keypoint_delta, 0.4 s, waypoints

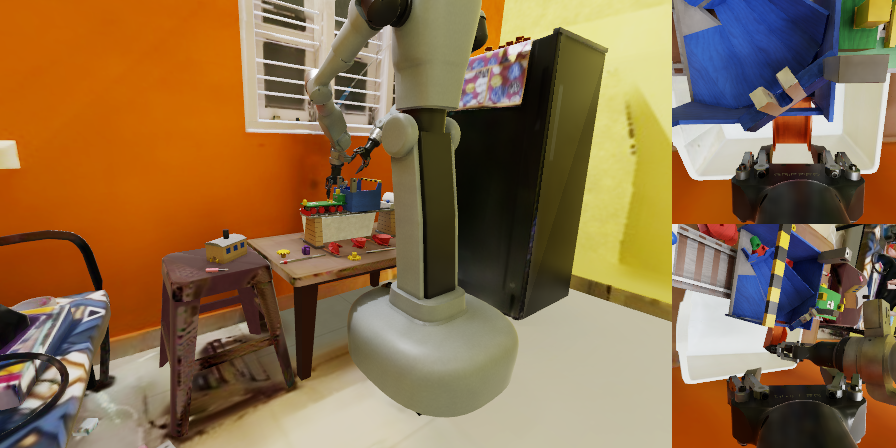R 90 117 1643, -59 72 -36, -51 -68 -53, 79. L -13 271 1592, -11 99 13, -86 -3 -50, 50. Camera 450, 0 25 97, 100 -1 0

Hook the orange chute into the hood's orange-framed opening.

R500500500503503502498497497 L497507505507501498498501495
